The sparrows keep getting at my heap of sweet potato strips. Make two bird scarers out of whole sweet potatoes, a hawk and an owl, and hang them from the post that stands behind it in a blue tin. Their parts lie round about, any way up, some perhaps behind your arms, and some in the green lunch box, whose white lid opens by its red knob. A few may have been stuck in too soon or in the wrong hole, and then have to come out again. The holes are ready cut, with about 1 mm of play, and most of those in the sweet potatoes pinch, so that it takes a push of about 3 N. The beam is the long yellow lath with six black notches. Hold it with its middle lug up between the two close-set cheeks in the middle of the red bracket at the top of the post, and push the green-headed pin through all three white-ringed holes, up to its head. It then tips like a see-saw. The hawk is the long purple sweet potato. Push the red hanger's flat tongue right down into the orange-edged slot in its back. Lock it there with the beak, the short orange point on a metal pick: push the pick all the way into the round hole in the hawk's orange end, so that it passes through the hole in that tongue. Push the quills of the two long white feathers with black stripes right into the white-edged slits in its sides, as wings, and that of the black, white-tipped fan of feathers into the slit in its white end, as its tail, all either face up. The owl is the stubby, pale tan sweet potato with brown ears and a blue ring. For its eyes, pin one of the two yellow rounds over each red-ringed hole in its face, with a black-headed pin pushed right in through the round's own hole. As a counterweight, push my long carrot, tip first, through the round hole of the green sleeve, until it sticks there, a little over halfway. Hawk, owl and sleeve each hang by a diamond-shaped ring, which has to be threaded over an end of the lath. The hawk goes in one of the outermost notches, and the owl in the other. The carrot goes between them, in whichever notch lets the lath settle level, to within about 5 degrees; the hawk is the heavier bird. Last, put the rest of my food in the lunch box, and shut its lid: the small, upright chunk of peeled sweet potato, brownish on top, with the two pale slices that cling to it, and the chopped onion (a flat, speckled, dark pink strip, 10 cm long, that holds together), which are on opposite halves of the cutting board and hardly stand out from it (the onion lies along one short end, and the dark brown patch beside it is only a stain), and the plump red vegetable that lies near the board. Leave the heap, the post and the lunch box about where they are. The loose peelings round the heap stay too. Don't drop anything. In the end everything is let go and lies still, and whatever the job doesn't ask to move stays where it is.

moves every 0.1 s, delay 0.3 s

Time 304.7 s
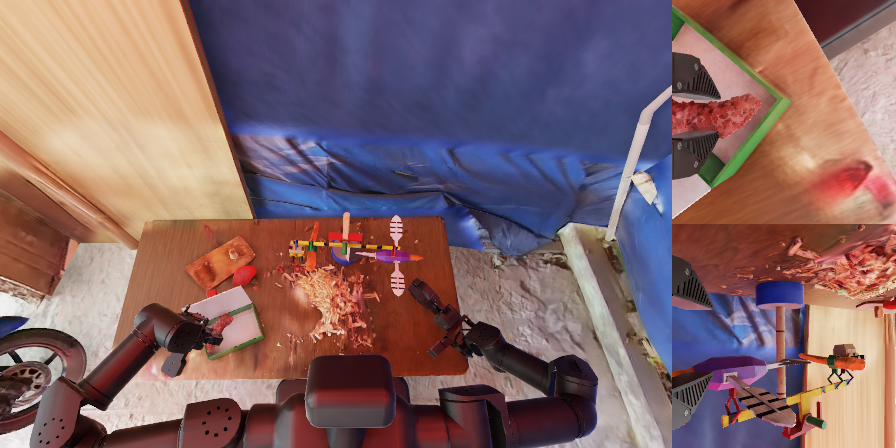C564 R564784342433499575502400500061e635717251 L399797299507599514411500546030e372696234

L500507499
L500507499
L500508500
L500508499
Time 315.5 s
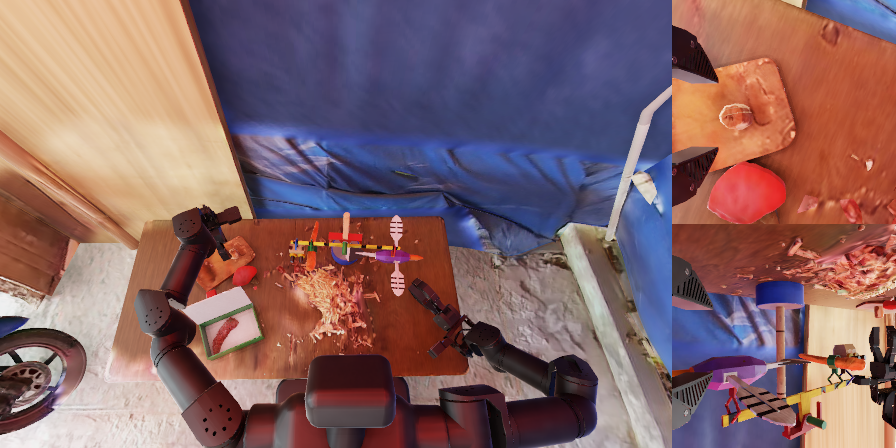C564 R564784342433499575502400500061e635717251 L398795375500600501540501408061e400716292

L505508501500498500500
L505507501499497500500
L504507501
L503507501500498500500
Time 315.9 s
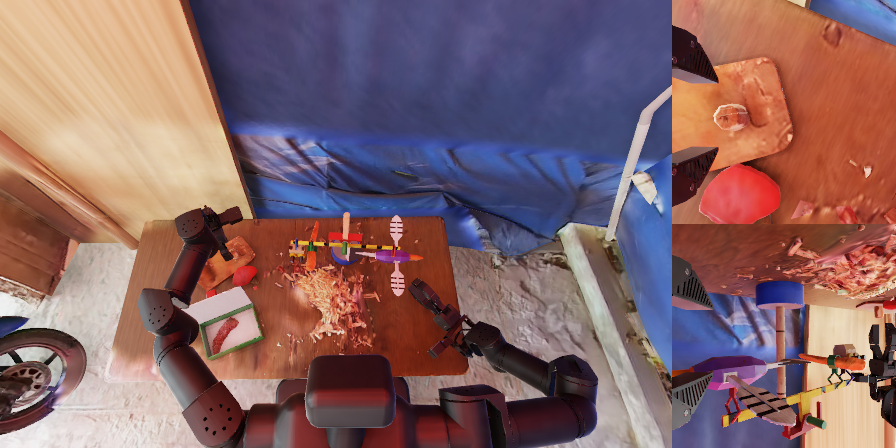C564 R564784342433499575502400500061e635717251 L399797375500600501543501410061e401717293

L503508500500497500500
L504506500
L504505501
L501506501
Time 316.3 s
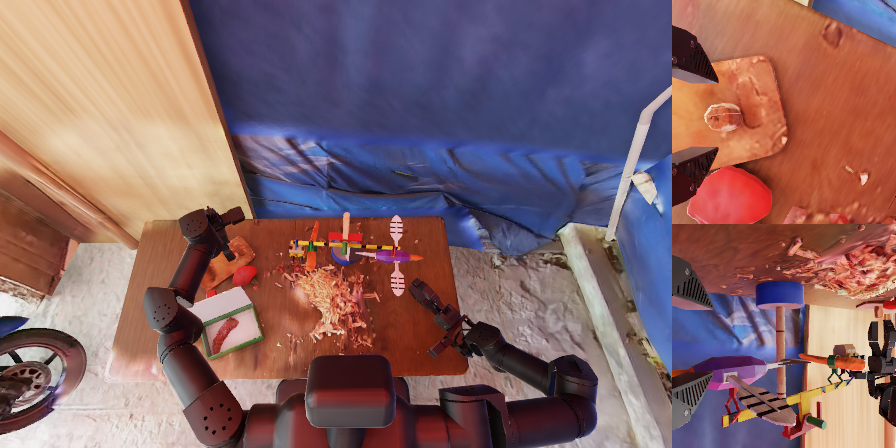C564 R564784342433499575502400500061e635717251 L400800375500600500547500412061e403718294

L502508500500499500500
L502508500
L503508500499499499500
L502508501
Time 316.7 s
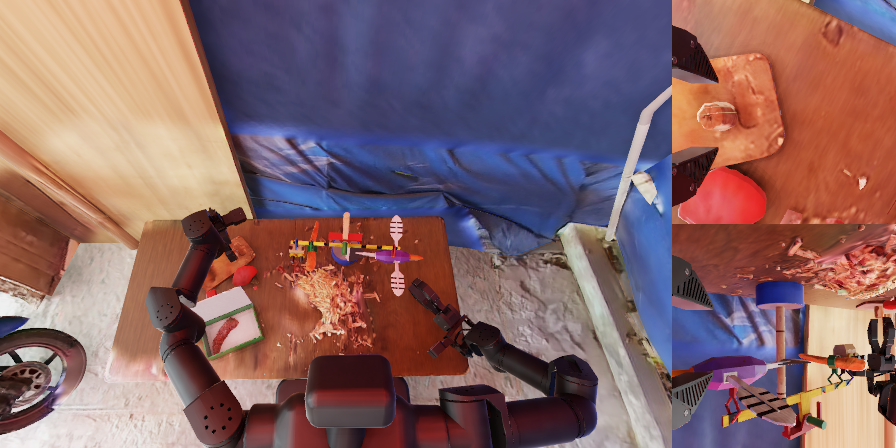C564 R564784342433499575502400500061e635717251 L401802375500600500548500412061e405720294

L501506500500499500500
L501506500
L501507500
L501507500
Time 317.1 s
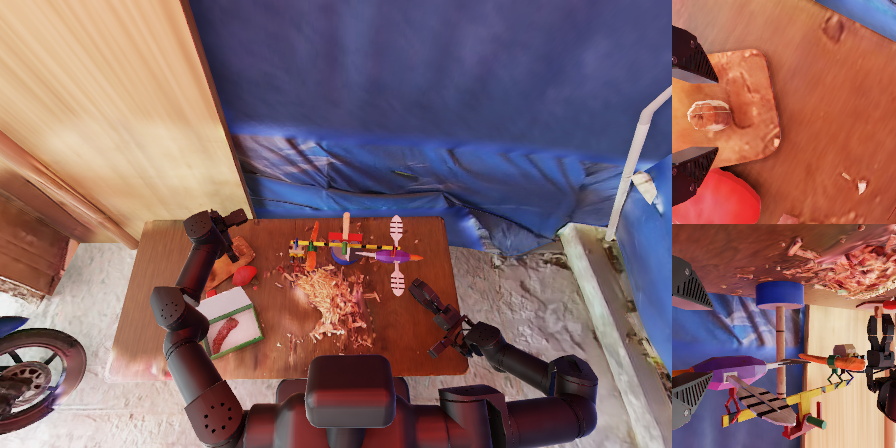C564 R564784342433499575502400500061e635717251 L401805376500600499549499413061e406721295

L501504500500500500460
L501502500500500500460
L501501500500500500460
L502500500500500500465
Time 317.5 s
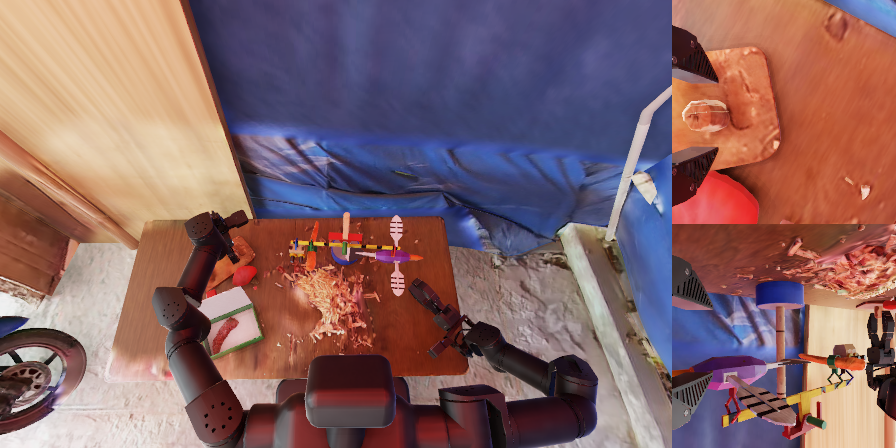C564 R564784342433499575502400500061e635717251 L401808375500600500550500413057e407722295

L501500500500500500471
L501500500500501500471
L500500500500500500471
hold
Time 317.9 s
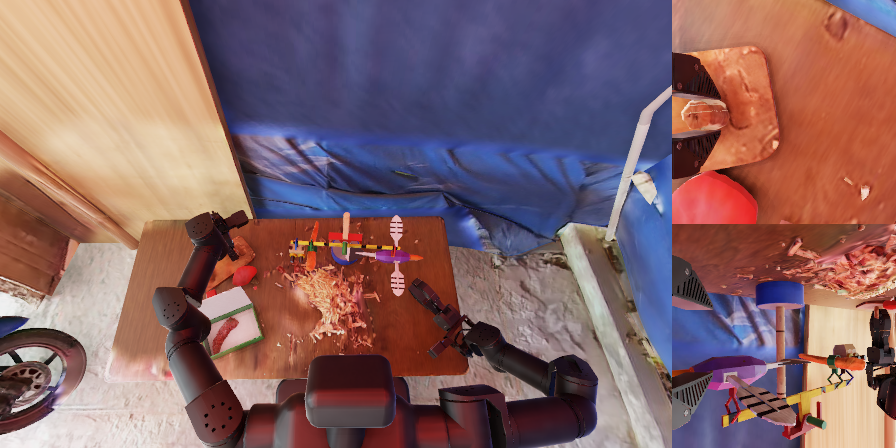C564 R564784342433499575502400500061e635717251 L402808375500600500550500413030e407722295

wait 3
L500500500500500500533
L500500500500500500533
L500500500500500500529
L500500500500500500512
hold
hold
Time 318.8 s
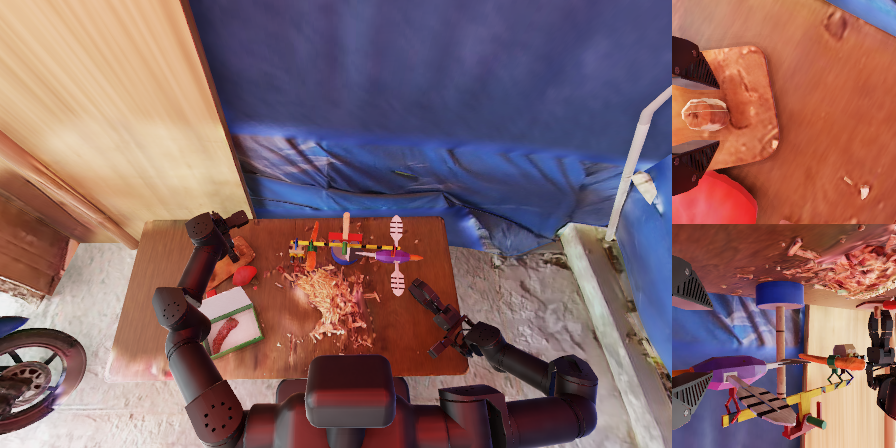C564 R564784342433499575502400500061e635717251 L402808375500600500550500413054e407722295

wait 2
L501487500
L501473500
L502475502
L504485501
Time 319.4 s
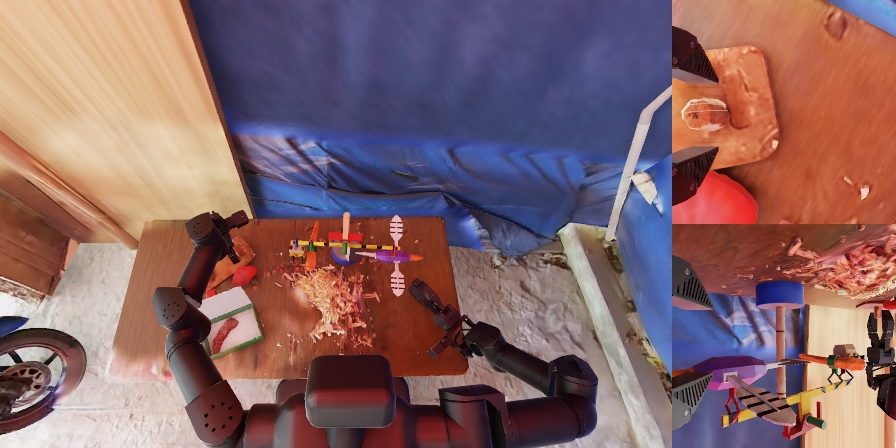C564 R564784342433499575502400500061e635717251 L402807375500600499550499413061e407721295

L509491496
L511490495
L512492495
L509494495
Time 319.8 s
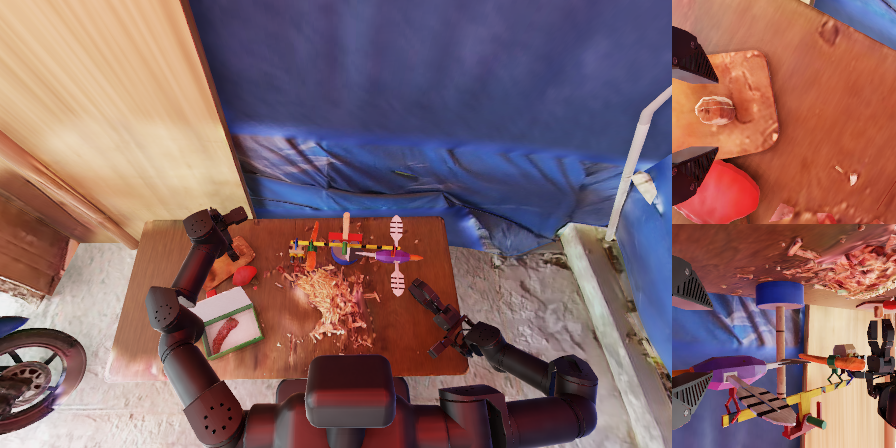C564 R564784342433499575502400500061e635717251 L403800375500600500550500414061e403719293

L507496496
L506497497
L506497496
L505497496
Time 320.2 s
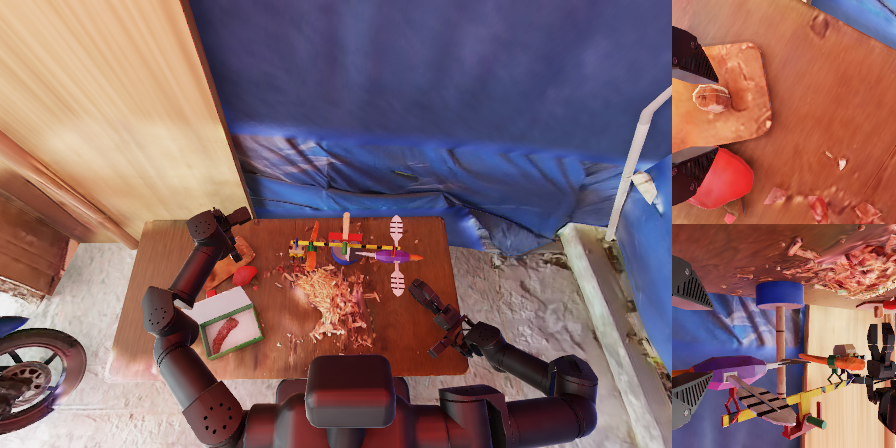C564 R564784342433499575502400500061e635717251 L407797373500600500550500413061e401718292

L505497496
L503498497
hold
hold
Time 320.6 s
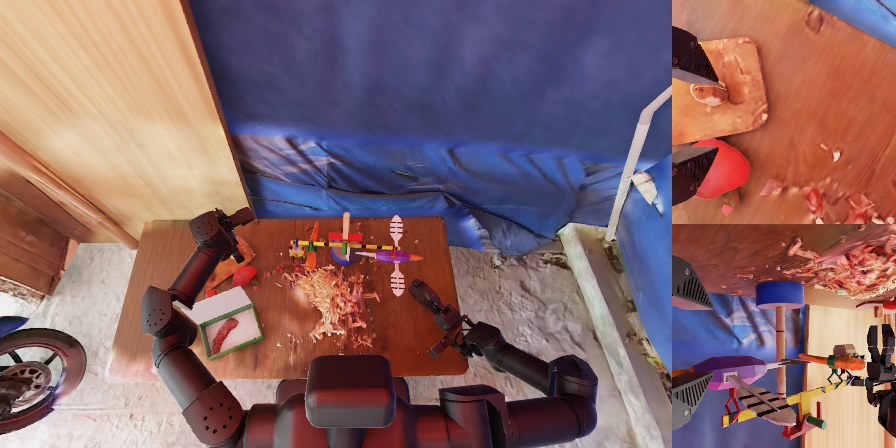C564 R564784342433499575502400500061e635717251 L409795372500600500550500413061e400718291

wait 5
L501503501
L502506501500501500500
L503508502
L503508502
L503507502
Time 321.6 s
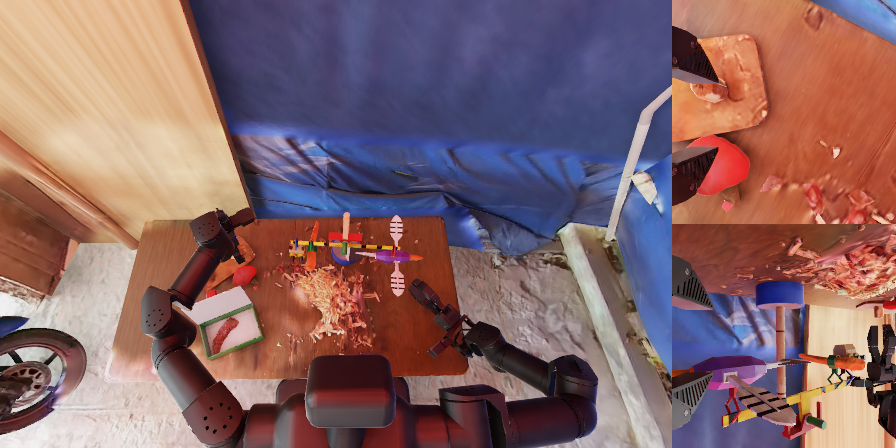C564 R564784342433499575502400500061e635717251 L410796371500600500550500413061e400718291

L504507502
L504507502
L504507502
L503506502
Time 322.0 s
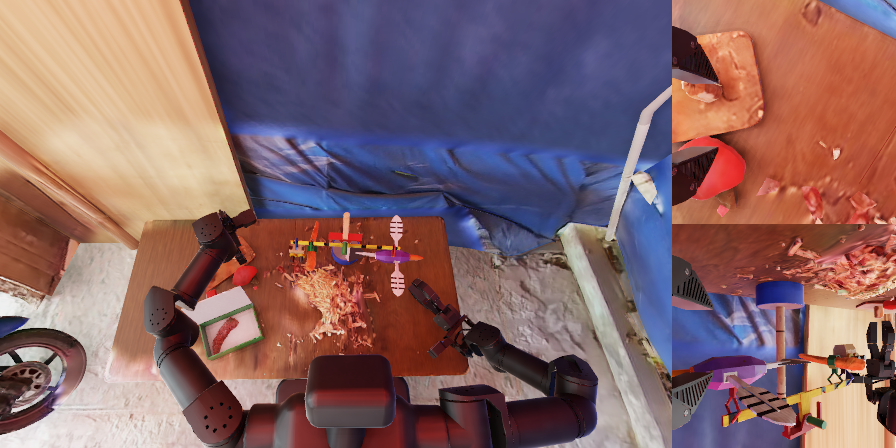C564 R564784342433499575502400500061e635717251 L410799371500600500549500413061e401720291

L503507502
L503507502
L503508502
L502507502
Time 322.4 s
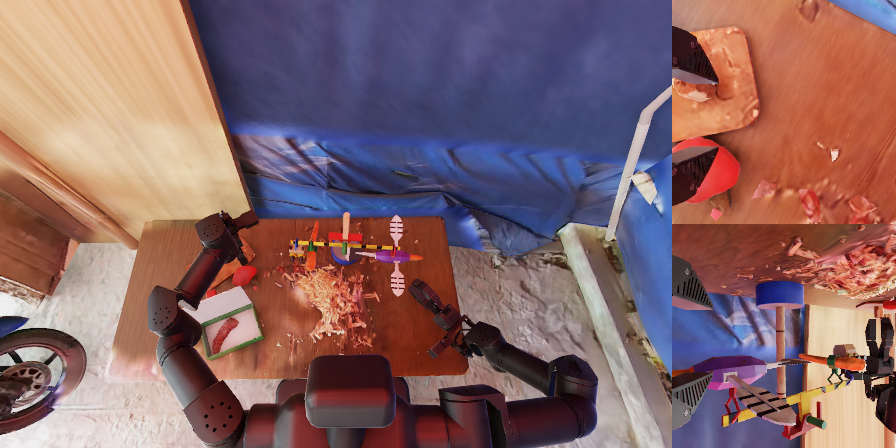C564 R564784342433499575502400500061e635717251 L411801372500600500549500413061e402721292

L502508501
L502507501
L503506501
L502506501
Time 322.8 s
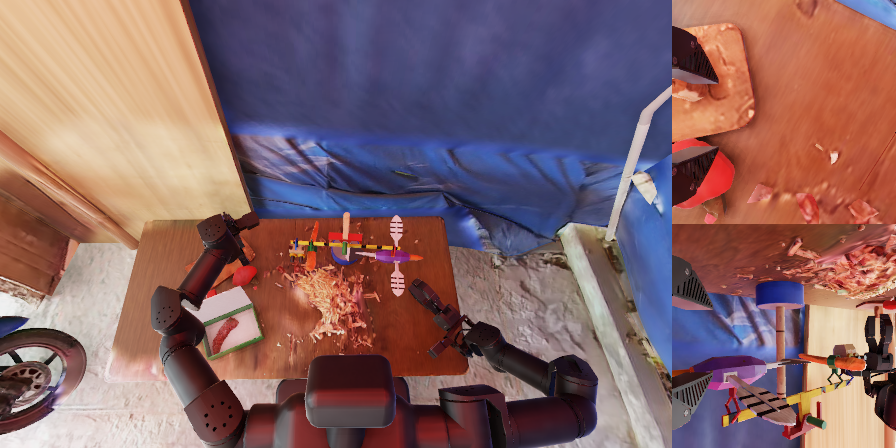C564 R564784342433499575502400500061e635717251 L412804372500600500549500413061e404722292

L502506501
L501506501
L501503501500501499460
L502501501500501499460
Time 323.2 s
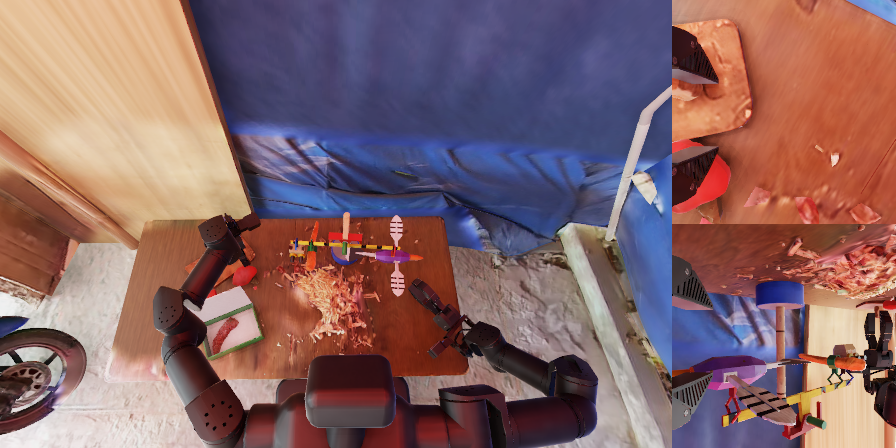C564 R564784342433499575502400500061e635717251 L412807372500600500549500413061e404723293

L502500501500500500460
L502500501500500500466
L501500501500500500477
L501499501500500500489
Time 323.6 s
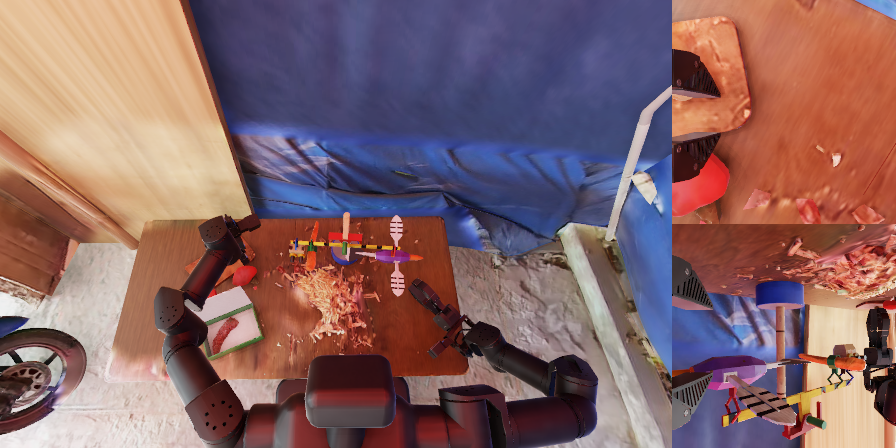C564 R564784342433499575502400500061e635717251 L412808372500600500549500413028e405723293

hold
hold
hold
hold
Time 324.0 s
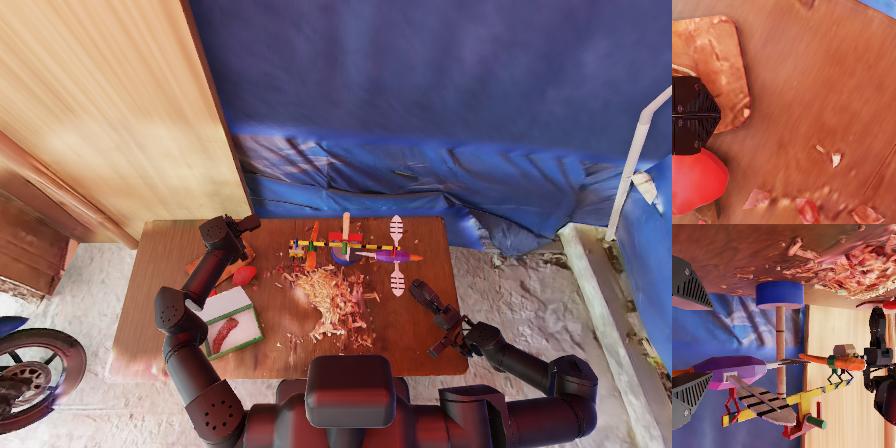C564 R564784342433499575502400500061e635717251 L412808372500600499549499413000e405723293

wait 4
L498481500
L497461500
L490454503502500500540
L486459503501501500540
L482474501500500500540
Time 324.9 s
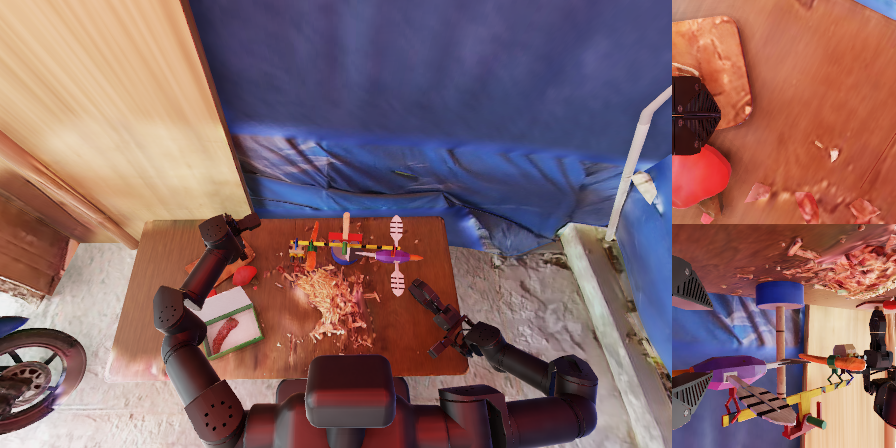C564 R564784342433499575502400500061e635717251 L412803372500600498549499413000e404722293

L483484503501500500537
L483495500500499500525
L484500500500500500515
L488507500500500500505
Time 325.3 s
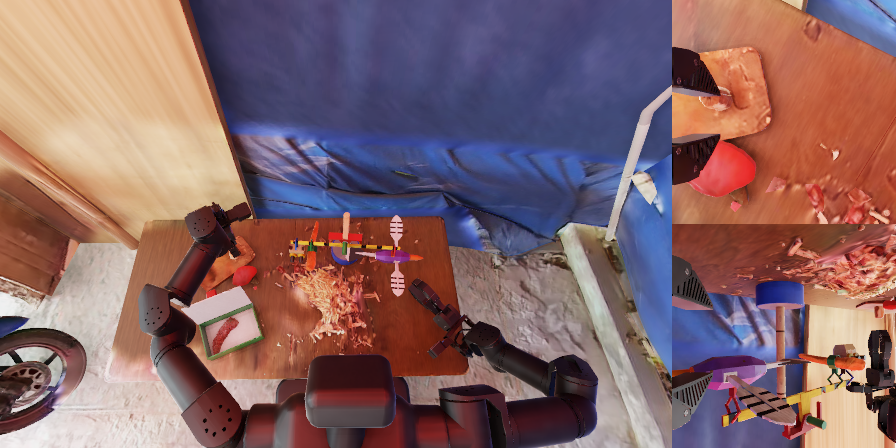C564 R564784342433499575502400500061e635717251 L407790373500600500548499412041e400716292

L490510500
L494511499
L496509499
L497508500
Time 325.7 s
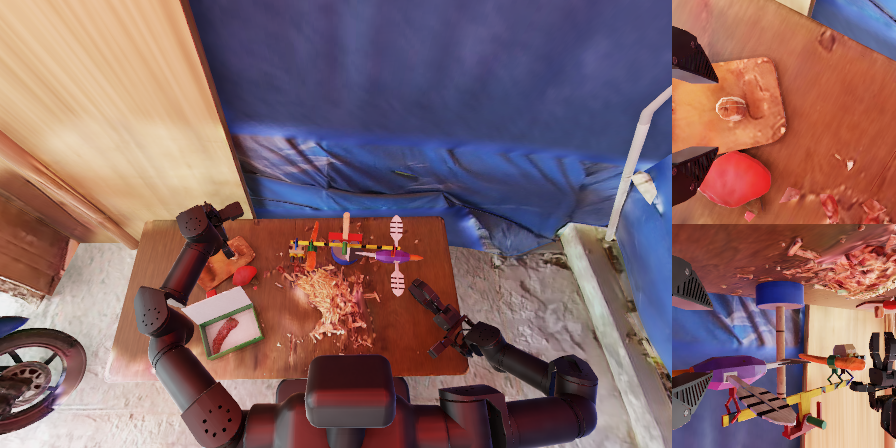C564 R564784342433499575502400500061e635717251 L402790374500600500549500413061e399715292

L497508500
L497508499
L497508499
L498505499
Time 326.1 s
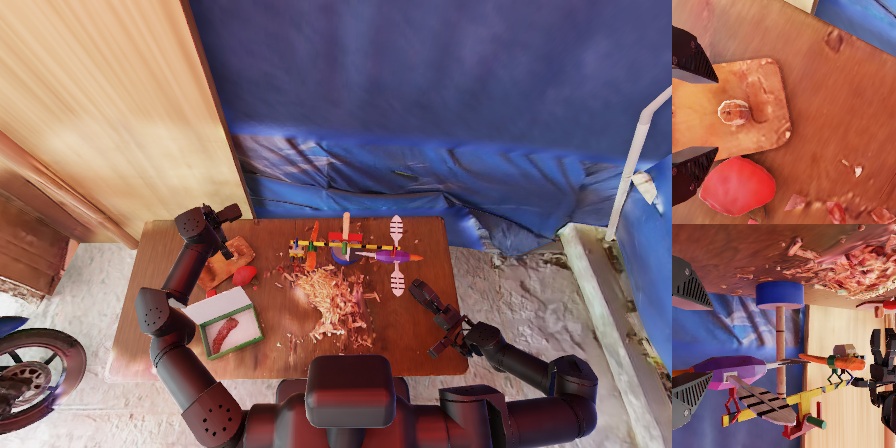C564 R564784342433499575502400500061e635717251 L400793374500600500549500413061e400716292

L500503499
hold
hold
L501504500
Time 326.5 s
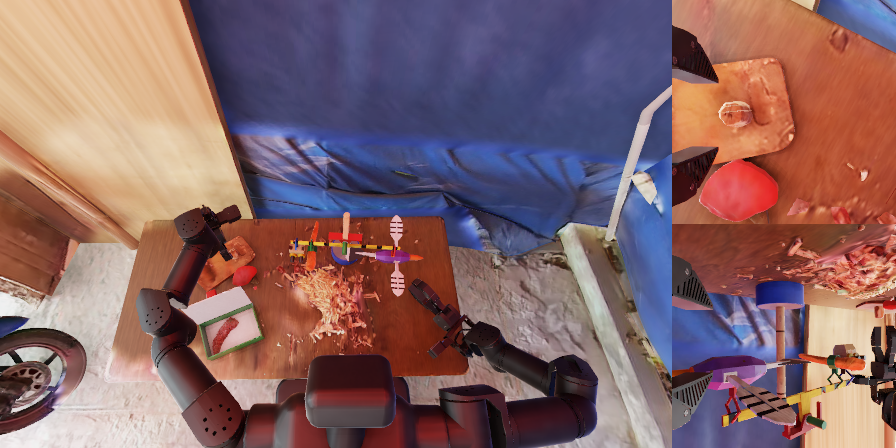C564 R564784342433499575502400500061e635717251 L398795374500600500549500413061e400717292

L503507501
L503508501
L503508501
L503508501
L504508502
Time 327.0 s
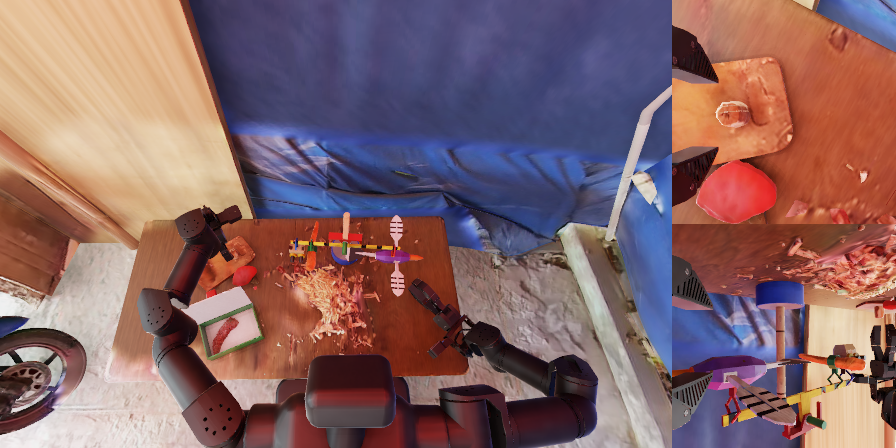C564 R564784342433499575502400500061e635717251 L399796374500600500549500413061e401717292

L503508501
L503508501
L503508501
L503505501
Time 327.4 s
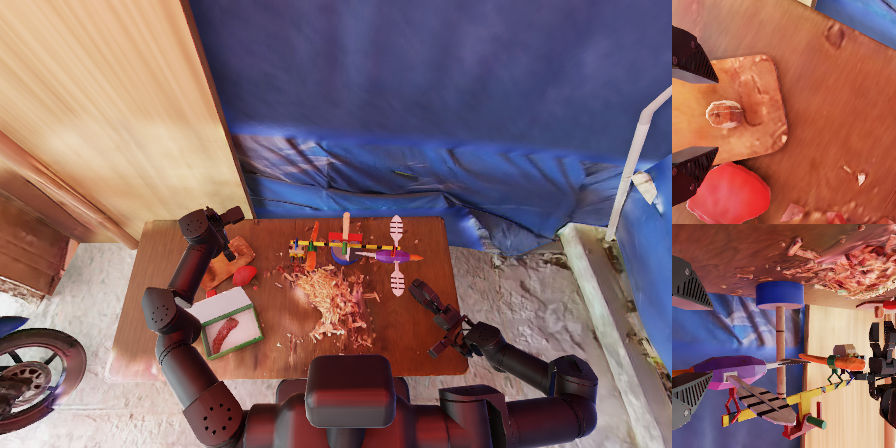C564 R564784342433499575502400500061e635717251 L400799375500600500549500413061e403718293

L501506500
L501507500
L502509500
L502508500
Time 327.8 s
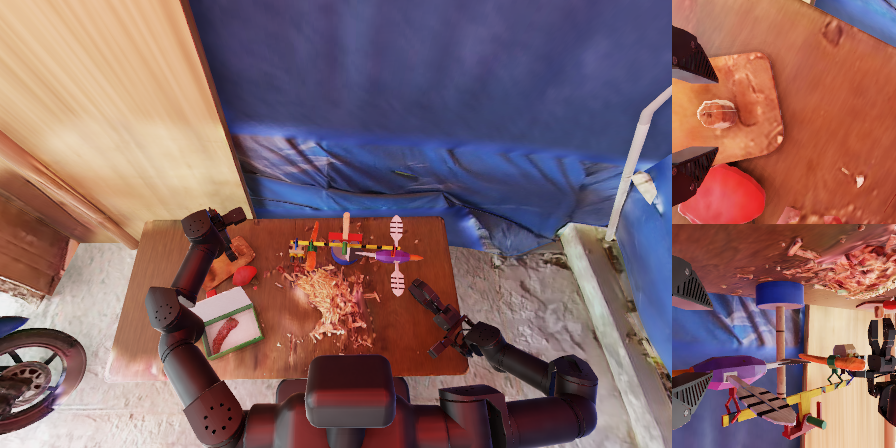C564 R564784342433499575502400500061e635717251 L401801375500600500549500413061e404719294

L501509500
L501509500
L501506500
L501506499
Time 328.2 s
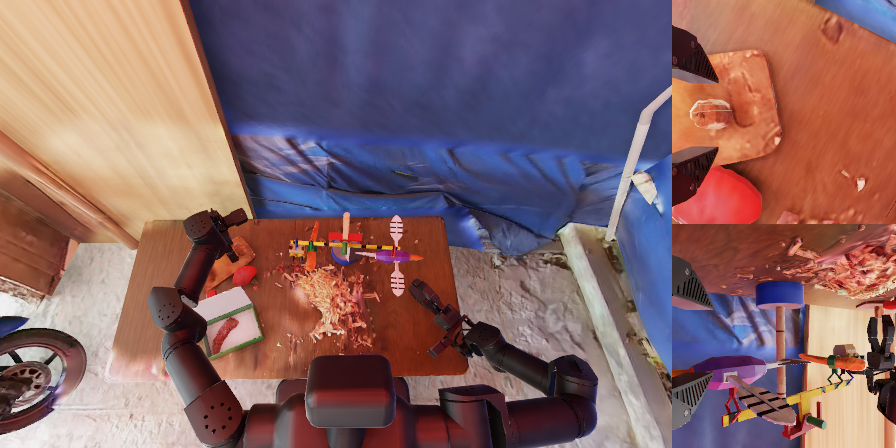C564 R564784342433499575502400500061e635717251 L402804375500600500549500413061e405720294

L500507500
L501508499
L501505499500500500460
L500502499500500500460
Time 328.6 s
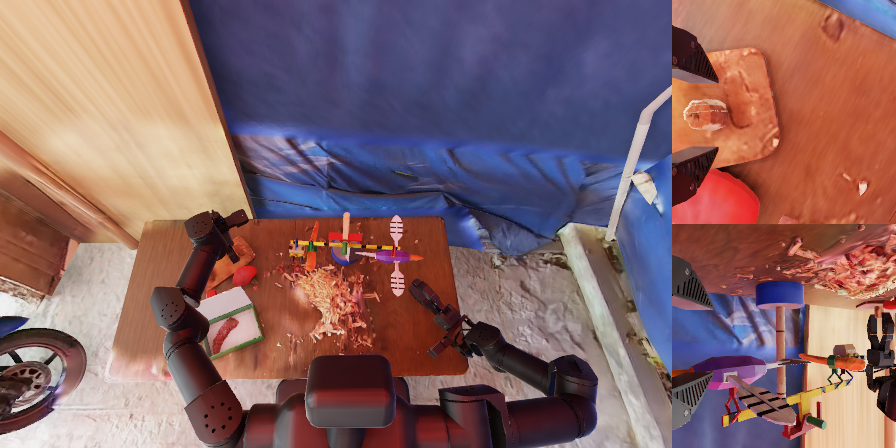C564 R564784342433499575502400500061e635717251 L402806375500600500549500413061e406721295

L500501500501500500460
L500501500500500500465
L500501499500500499471
L500501499500500500471
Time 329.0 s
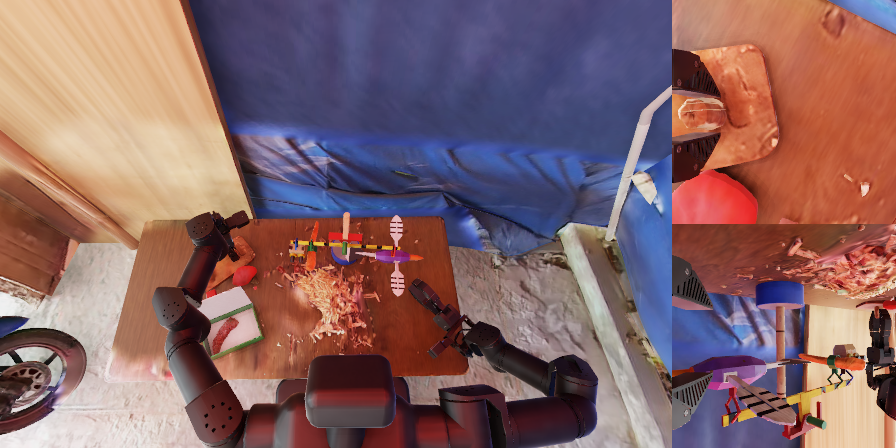C564 R564784342433499575502400500061e635717251 L402808375500600500549500413032e407722295

L500501499500500500471
hold
hold
hold
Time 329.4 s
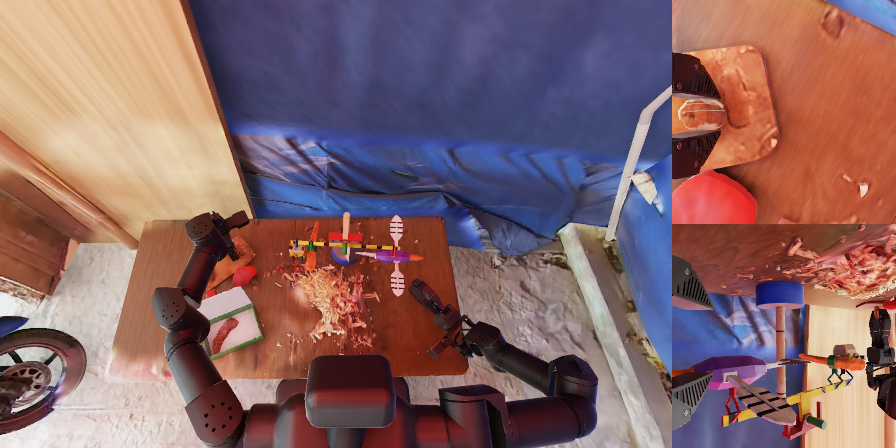C564 R564784342433499575502400500061e635717251 L402808375500600500549500413030e406721294

hold
L499482497500501500490
L500463494501503500490
L501449490503508502490
L504447484504512502490
L505448478504515502490
L504449477504516503490
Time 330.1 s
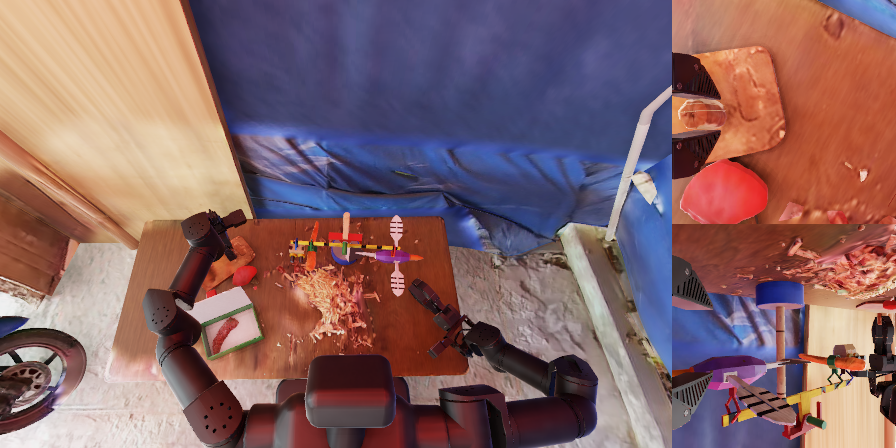C564 R564784342433499575502400500061e635717251 L401799373500600500546500411030e400719291

L505453475504517503490
L505458473504518503490
L504465471504518503490
L505471471503518503490
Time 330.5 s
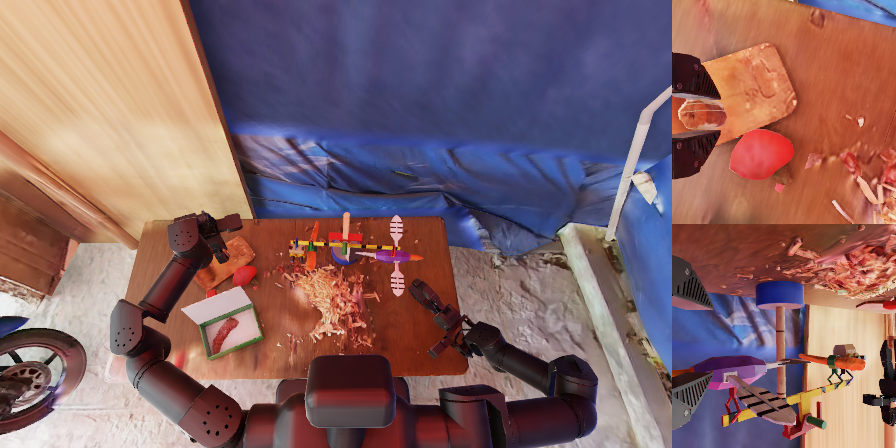C564 R564784342433499575502400500061e635717251 L402780363497600505527506404030e387711279

L505477470502518502490
L505479469502519502490
L503482469502519503490
L504485470501519503490
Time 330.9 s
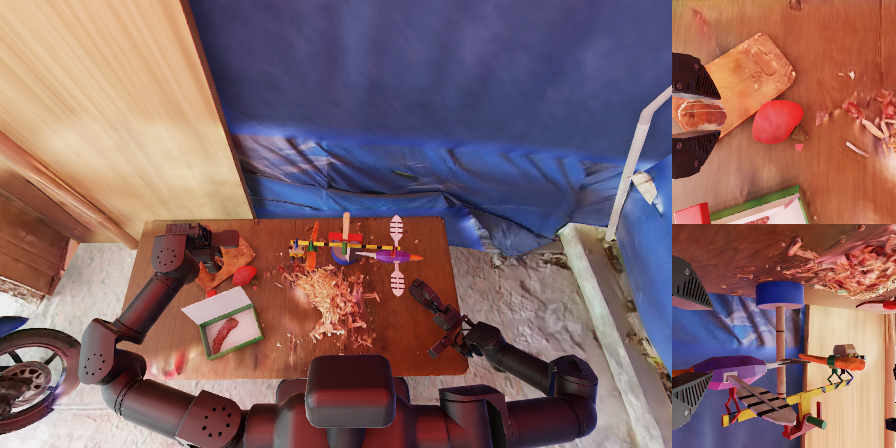C564 R564784342433499575502400500061e635717251 L403767351495599510502510401030e379705266

L504489469500518502490
L504491469500518501490
L504495469500518501490
L503497469499518502490
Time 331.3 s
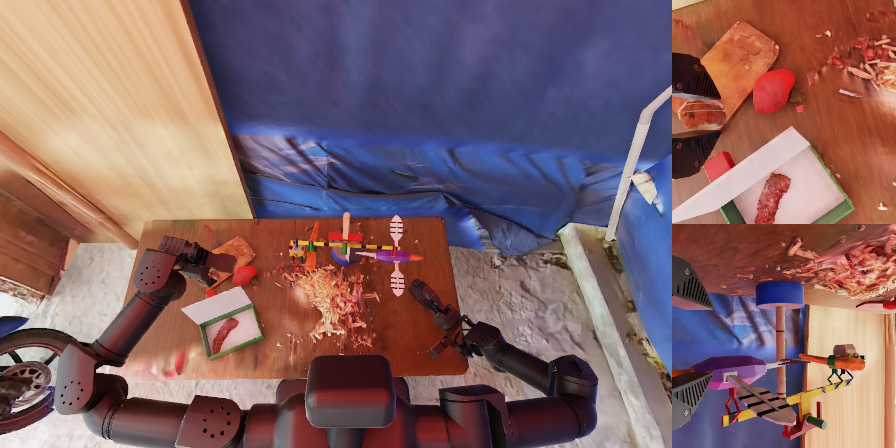C564 R564784342433499575502400500061e635717251 L404761338495599512475511404030e374700254

L504501468498518502490
L504505468498518501490
L504509467497518500490
L503511467496518500490
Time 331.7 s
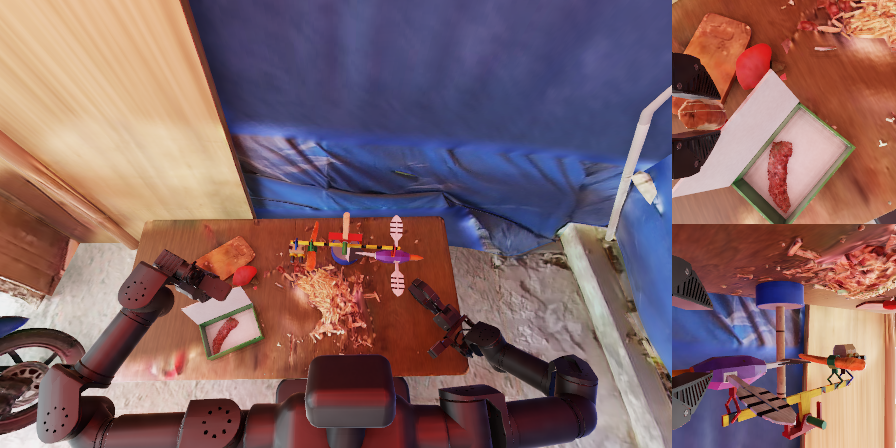C564 R564784342433499575502400500061e635717251 L404760326496599513451509413030e372696243

L503517468496517500490
L503522469496516500490
L502515480497509500490
L502517484497507500490e501493497
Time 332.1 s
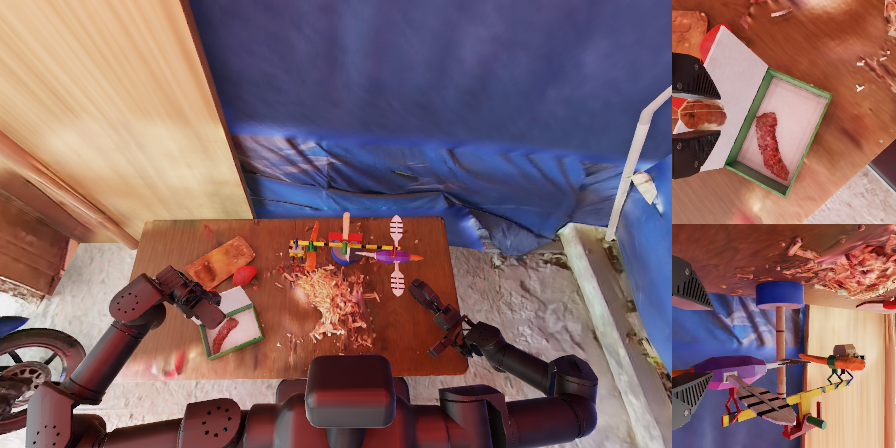C564 R564784342433499575502400500061e635717251 L405763313498600510430506429030e372694235

L502524482498510500490e501493498
L502528477496511500490
L503529478496510500490
L503530481497509500490
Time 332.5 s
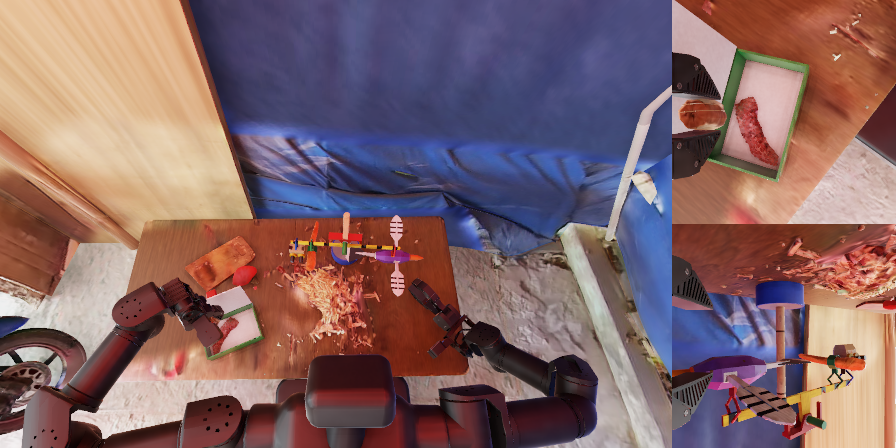C564 R564784342433499575502400500061e635717251 L406771305499600506420503440030e372692233

L503527483497508499490
L503520486497507499490
L501517491498504500490
L501515495
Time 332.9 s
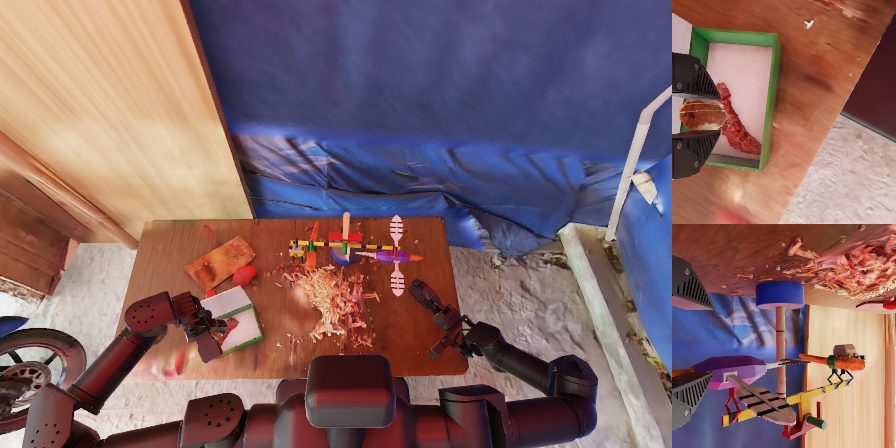C564 R564784342433499575502400500061e635717251 L406782297500600503412501452030e372692232

L501513496499501500490
L501510497
L501509498
L501508498500501499490
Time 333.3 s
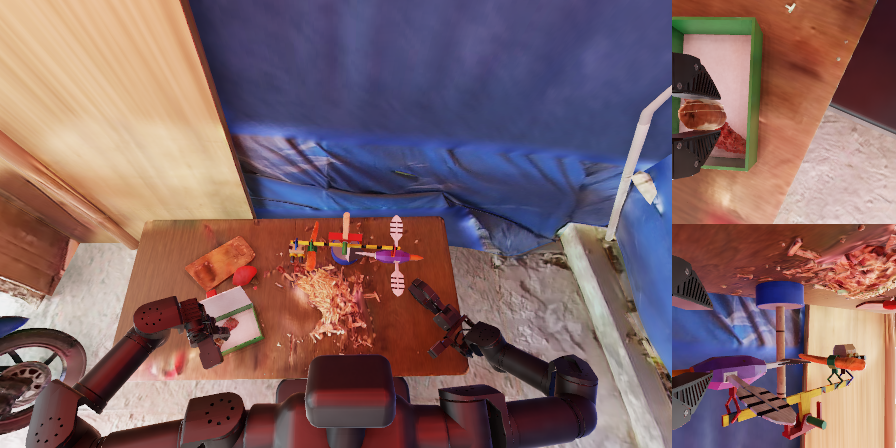C564 R564784342433499575502400500061e635717251 L406789294500600501410500457030e372693233

L501508498
L500508498499501500490
L500506498
L500503499
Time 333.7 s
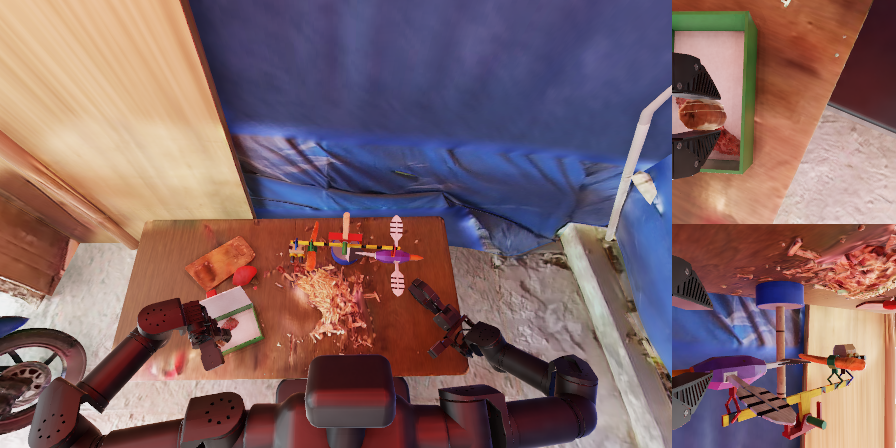C564 R564784342433499575502400500061e635717251 L406792293501600500409501458030e372694234

hold
hold
hold
L501504500500501500490
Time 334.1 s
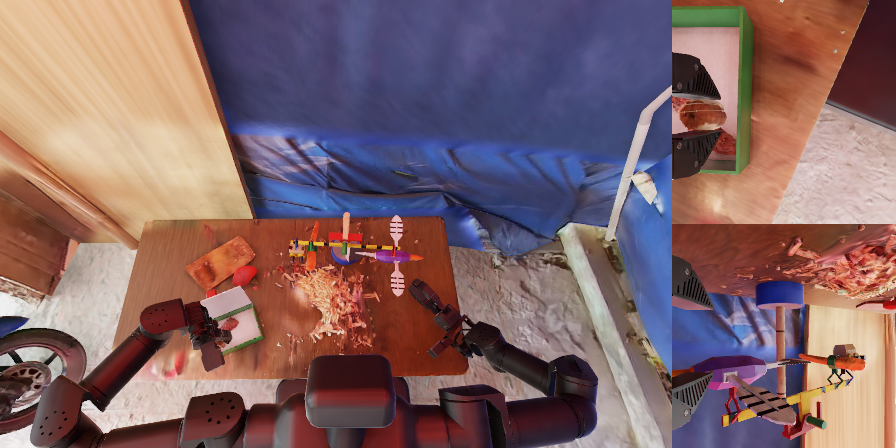C564 R564784342433499575502400500061e635717251 L406794293500600499409500458030e372694235

L501506500501502500490
L502507499
L501507499
L501507499
L500506499
L500507500
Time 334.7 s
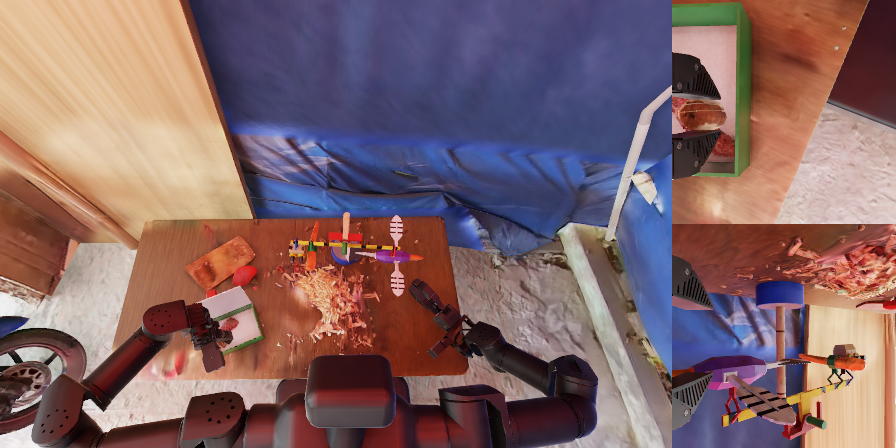C564 R564784342433499575502400500061e635717251 L407796293500600500408500460030e372695235

L500507500
L501507500
L500507499
L500507499
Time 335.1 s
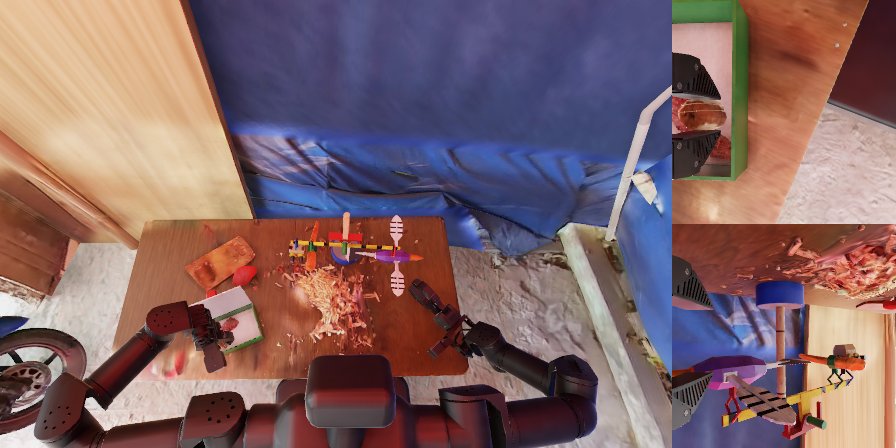C564 R564784342433499575502400500061e635717251 L407799293500600500408501460030e372696236

L500506500
L501506500
L500507500
L500507499
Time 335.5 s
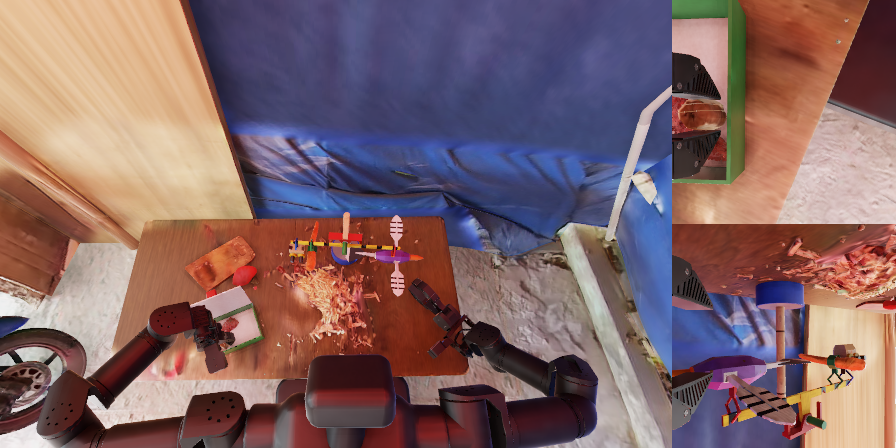C564 R564784342433499575502400500061e635717251 L407802293500600500408500460030e372696237

L500507500
L500507500
L500506500
L500506499
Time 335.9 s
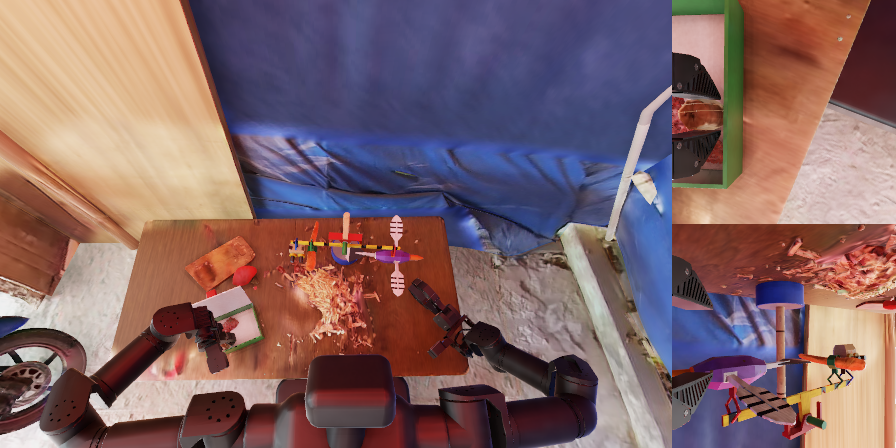C564 R564784342433499575502400500061e635717251 L407804293500600500408501460030e372697238

L500507500
L500506499
L500504500
L500504500
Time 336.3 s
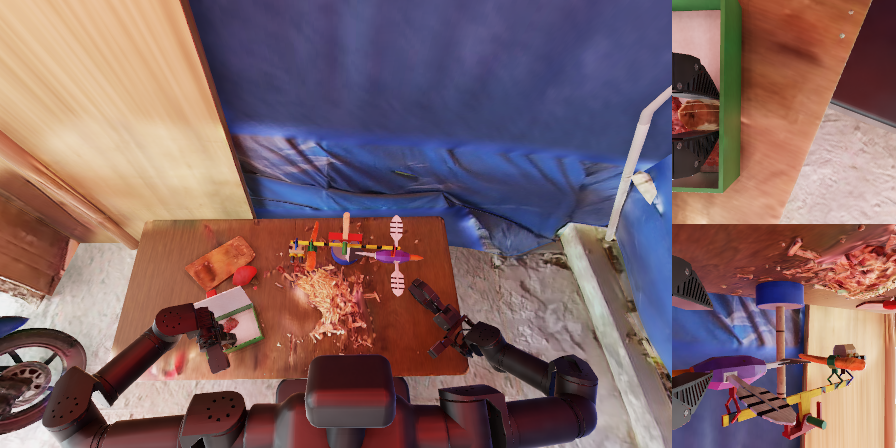C564 R564784342433499575502400500061e635717251 L407807293500600500408501460030e372698239

L500504500
L500503499
L500503500
L500503500
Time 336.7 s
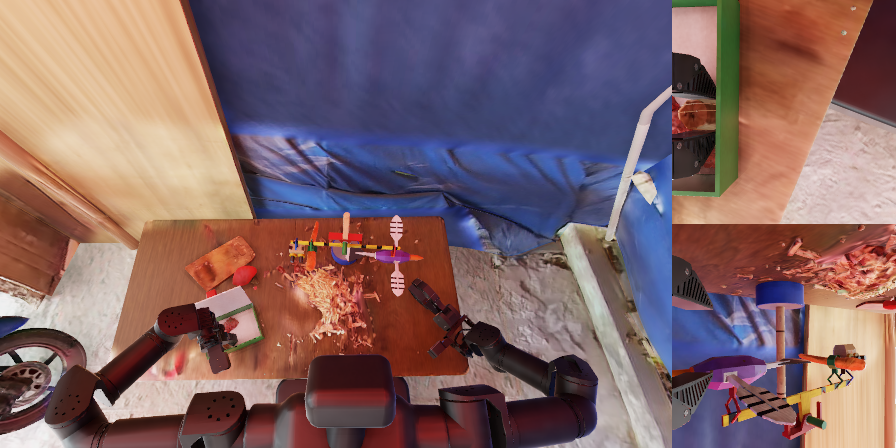C564 R564784342433499575502400500061e635717251 L407809293500600500408501460030e372699240

L500500500
hold
L500499500
L500498500
L500497500
L499498500
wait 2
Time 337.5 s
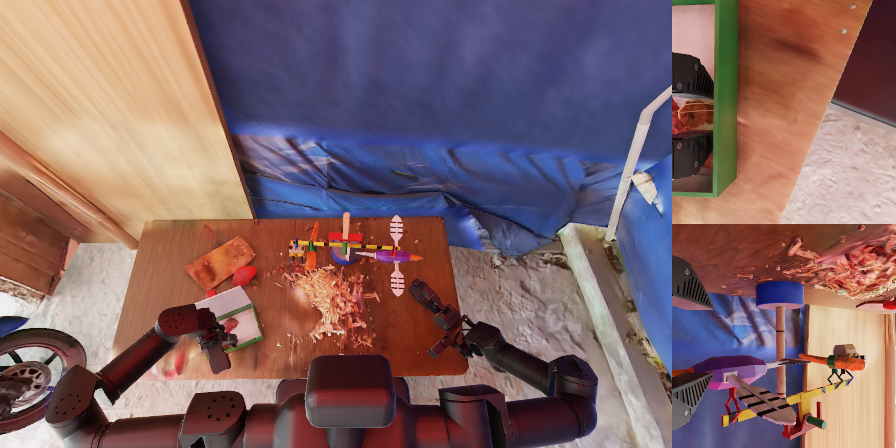C564 R564784342433499575502400500061e635717251 L407809292500600500408500460030e372699240

hold
L500498501500500500514
L500499501500500500510
L500499501500500500508
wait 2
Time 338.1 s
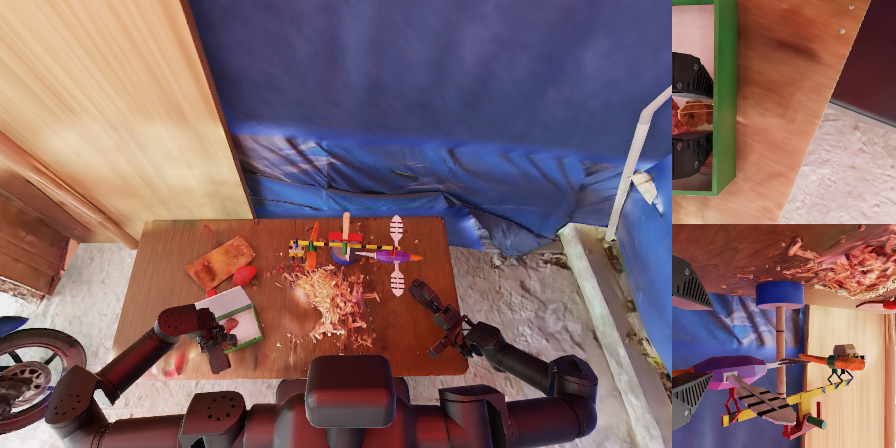C564 R564784342433499575502400500061e635717251 L407809292501600500408500460034e372699240

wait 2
L500479501
L500458501
L499450512502495500500
L501453519502490500500
